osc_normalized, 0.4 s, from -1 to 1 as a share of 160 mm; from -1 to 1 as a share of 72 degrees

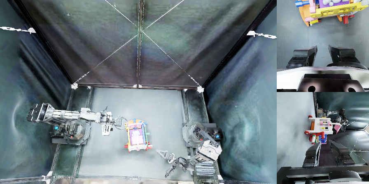R -137 -149 100, 37 93 1, -3 0 100, 27. L 3 174 182, -1 -26 -97, -100 0 1, 27. Camera -262 9 1215, 47 -1 -88, 2 -100 2

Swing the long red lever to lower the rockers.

[0.062, 0.166, -0.018, 0.000, 0.000, 0.000, 0.08, 0.000, 0.000, 0.000, 0.000, 0.000, 0.000, 0.10]
